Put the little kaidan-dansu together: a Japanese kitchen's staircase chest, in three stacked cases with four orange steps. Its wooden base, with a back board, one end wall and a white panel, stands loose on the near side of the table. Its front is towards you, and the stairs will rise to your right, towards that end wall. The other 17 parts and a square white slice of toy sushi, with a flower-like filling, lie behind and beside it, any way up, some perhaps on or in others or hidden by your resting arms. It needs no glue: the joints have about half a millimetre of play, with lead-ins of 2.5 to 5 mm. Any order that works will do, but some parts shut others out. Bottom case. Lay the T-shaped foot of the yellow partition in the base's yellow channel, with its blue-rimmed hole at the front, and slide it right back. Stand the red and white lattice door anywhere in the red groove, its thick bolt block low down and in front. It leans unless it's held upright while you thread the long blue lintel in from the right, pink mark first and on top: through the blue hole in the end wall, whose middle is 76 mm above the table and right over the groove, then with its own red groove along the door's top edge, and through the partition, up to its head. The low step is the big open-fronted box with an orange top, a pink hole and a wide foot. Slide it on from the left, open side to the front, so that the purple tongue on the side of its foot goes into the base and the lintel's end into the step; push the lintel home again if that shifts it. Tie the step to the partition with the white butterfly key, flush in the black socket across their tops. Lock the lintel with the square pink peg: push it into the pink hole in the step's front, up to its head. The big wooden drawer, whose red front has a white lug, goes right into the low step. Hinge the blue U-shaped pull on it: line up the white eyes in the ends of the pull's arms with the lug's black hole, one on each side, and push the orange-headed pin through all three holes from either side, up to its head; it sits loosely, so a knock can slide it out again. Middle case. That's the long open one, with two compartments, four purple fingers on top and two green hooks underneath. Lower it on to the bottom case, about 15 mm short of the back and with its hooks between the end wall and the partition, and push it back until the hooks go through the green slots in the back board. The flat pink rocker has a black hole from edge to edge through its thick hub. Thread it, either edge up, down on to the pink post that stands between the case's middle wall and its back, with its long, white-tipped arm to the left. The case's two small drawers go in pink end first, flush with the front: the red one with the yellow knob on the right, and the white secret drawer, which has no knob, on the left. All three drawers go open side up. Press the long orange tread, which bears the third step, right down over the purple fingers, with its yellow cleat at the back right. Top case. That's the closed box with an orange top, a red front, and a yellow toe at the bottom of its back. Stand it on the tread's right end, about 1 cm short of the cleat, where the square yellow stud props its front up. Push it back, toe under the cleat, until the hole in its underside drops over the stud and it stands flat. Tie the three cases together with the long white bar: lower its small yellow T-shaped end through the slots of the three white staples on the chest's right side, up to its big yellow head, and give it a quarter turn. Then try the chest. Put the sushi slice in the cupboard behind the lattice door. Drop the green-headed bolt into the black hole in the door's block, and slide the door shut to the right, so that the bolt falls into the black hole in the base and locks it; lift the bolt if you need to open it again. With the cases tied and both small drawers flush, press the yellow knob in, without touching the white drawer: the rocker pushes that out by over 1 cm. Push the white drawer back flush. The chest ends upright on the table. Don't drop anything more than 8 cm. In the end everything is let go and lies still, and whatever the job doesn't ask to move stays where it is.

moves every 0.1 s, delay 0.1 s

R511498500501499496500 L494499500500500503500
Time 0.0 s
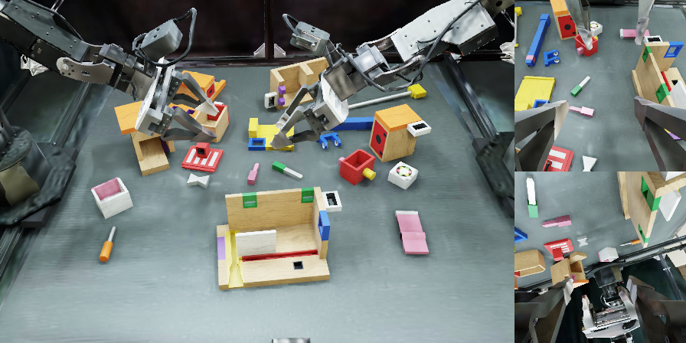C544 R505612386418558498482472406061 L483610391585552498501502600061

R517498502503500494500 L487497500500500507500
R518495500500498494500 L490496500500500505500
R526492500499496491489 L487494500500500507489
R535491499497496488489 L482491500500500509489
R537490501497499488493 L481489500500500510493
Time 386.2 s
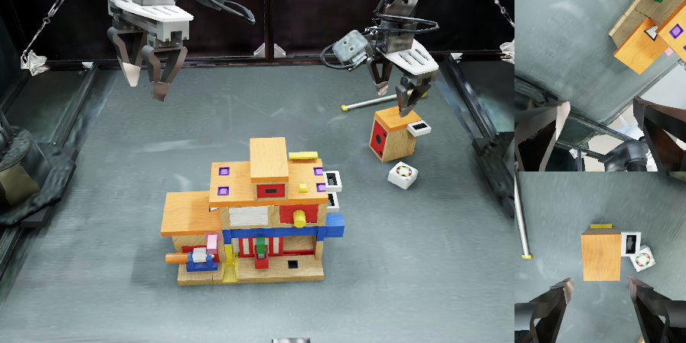C544 R558619413499600501531501405060 L460587380490597477438512578058

L476506508504513497500
L475507509505514497500
L469511511506517496500
L476509508504513497500
L475510509505514497500
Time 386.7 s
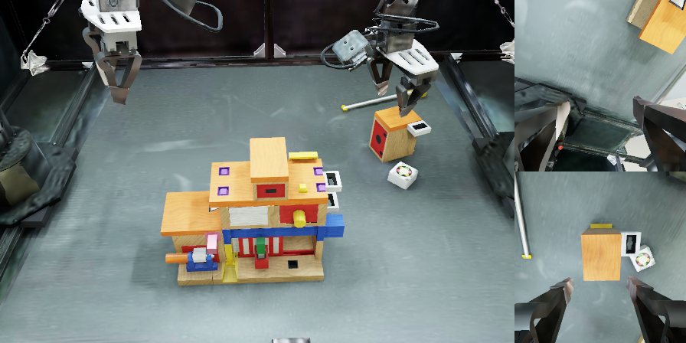C544 R558619413499600501532501405060 L449589383492598485457511589058

L471514511506517497500
L478511508504513497500
L479511508504512497500
L478512508505513498500
L478512508505513498500
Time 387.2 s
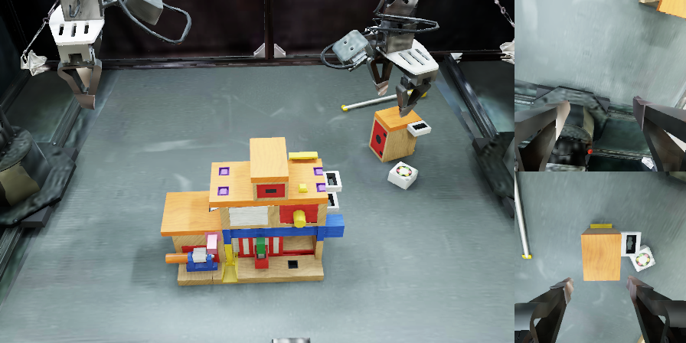C544 R558619413499600501532501405060 L437593387497600492478507597058

L486509505503509499500
L489508505503507500500
L489508506503507500500
L489507506503508500500
L491506505502507500500
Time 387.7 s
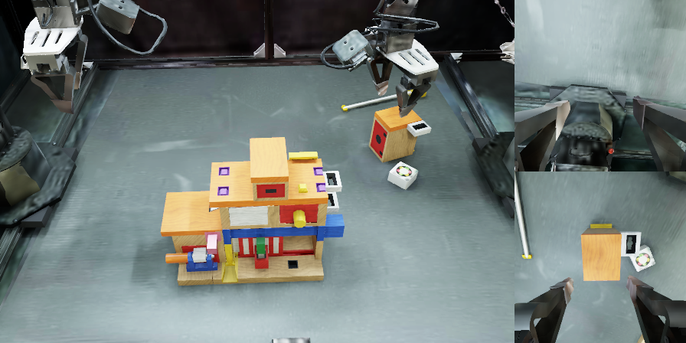C544 R558619413499600501532501405060 L431595388499600496490504599058

L492506504502506500500
L493506504502505500500
L493506504503505501500
L493506503502505501500
L495506502502504501500
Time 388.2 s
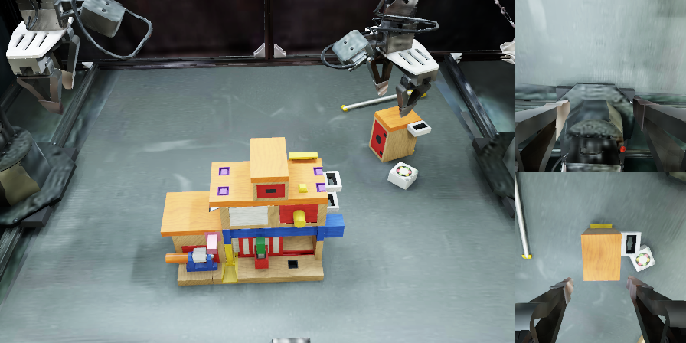C544 R558619413499600501532501405060 L426596390502600499499502600058

L498505502501502502500
L500504501
L501504501
L501503501
L501504501
L501503501
L501502501
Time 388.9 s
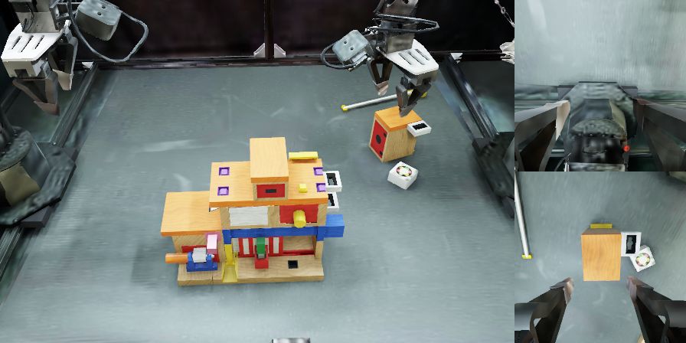C544 R558619413499600501532501405060 L425597390502600499501501600058

hold
hold
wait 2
R500502499
R500506499
R500507500
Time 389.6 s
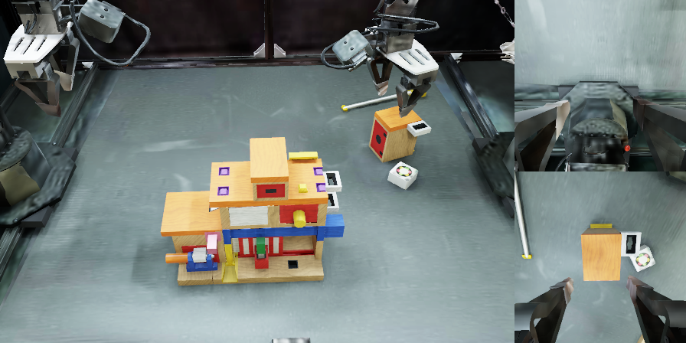C544 R558619413499600501532501405060 L426597390501600500501500600058

R500509499
R500510499
R500509498
R500508499
R500509499
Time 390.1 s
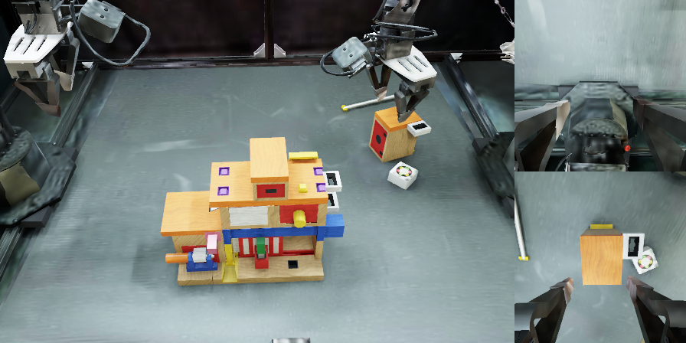C544 R557622413499600501532501405060 L426597390501600500501500600058

R500509499
R500509499
R500509498
R500508499
R500509499
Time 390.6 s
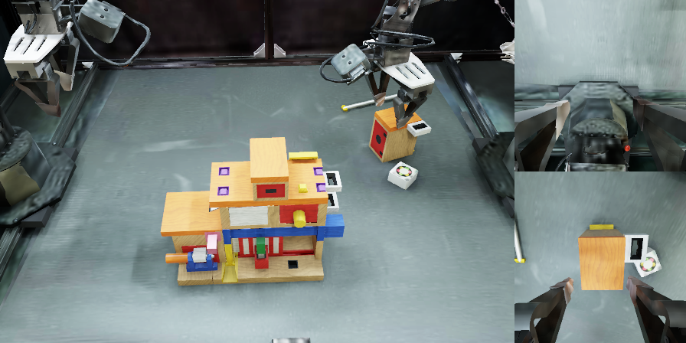C544 R557625413499600501532501405060 L426597390501600500501500600058

R501510499
R501509499
R501506499
R501503499
hold
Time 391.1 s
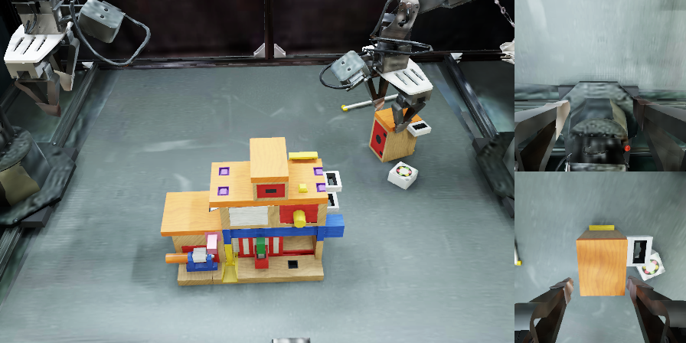C544 R557628413499600501532501405060 L426597390501600500501500600058

hold
hold
R500501499499499500460
R500501500500499500460
R500501499500500500460
R500500500500500500460
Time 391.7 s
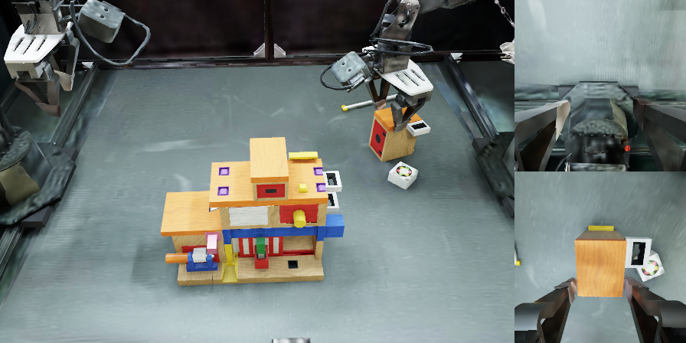C544 R558628413499600501532501405052 L426597390501600500501500600058

R500500500500500500460
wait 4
R496496499500499501490
R493492498500499503490
R493481498500498503490
R494469497500497503490
R490458489500490503490
R485451481499483504490
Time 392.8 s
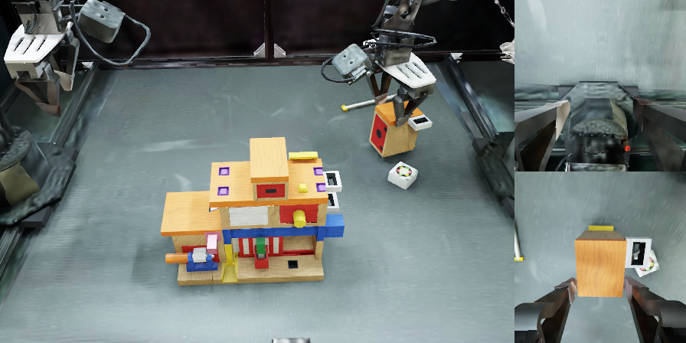C544 R557623412498600500534500406052 L426597390501600500501500600058

R481457472498479502490
R481463468497479501490
R477465464497479501490
R474464462497478503490
R472463460497477504490
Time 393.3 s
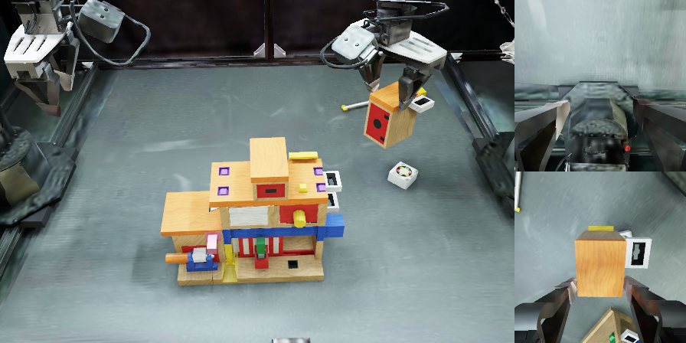C544 R552610401499600496557497418052 L426597390501600500501500600058

R472463459497477504490
R472463458497477503490
R472463458497477504490
R472464457497477504490
R472464457497478504490
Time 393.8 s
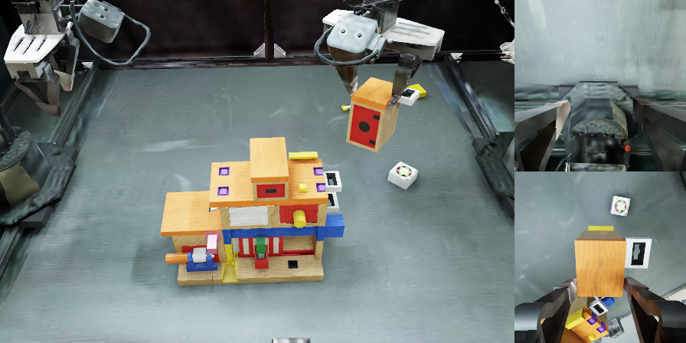C544 R541597384498600491582496442052 L426597390501600500501500600058

R474467460497479503490
R476470462497481503490
R481474470497485503490
R481474469497485504490
R480475468497483504490
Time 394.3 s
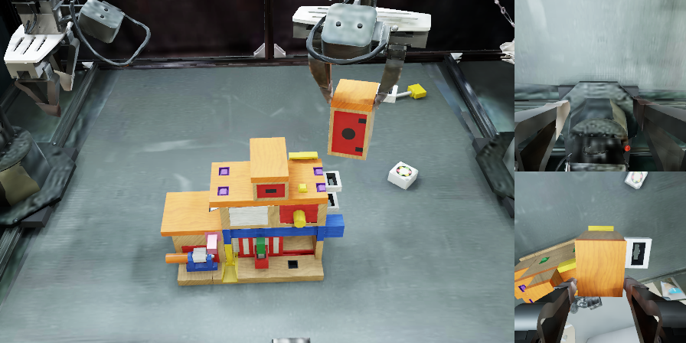C544 R529586368500599486595496470052 L426597390501600500501500600058

R482476470497484504490
R483482473497486503490
R484488477497488503490
R485491479498489503490
R488491482498490503490
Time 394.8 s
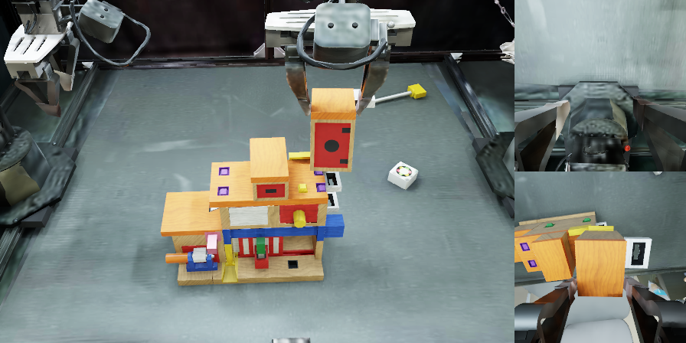C544 R521582357501599483599497490052 L426597390501600500501500600058

R492491486498492503490
R494494491498495503490
R496496494498497503490
R496496495499498503490
R497498496499498502490
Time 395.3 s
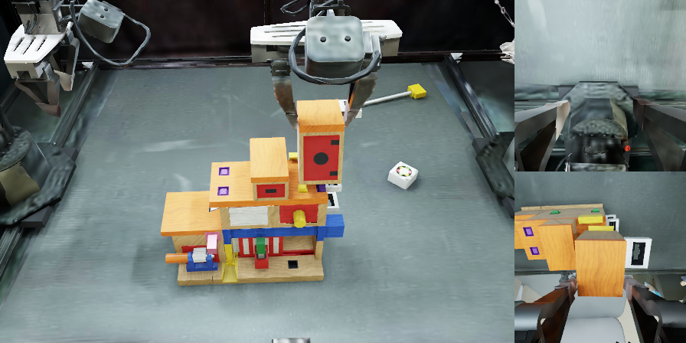C544 R518583354502598482600498498052 L426597390501600500501500600058

R497499496
R498499496
R499497497
R501495497
R501494497
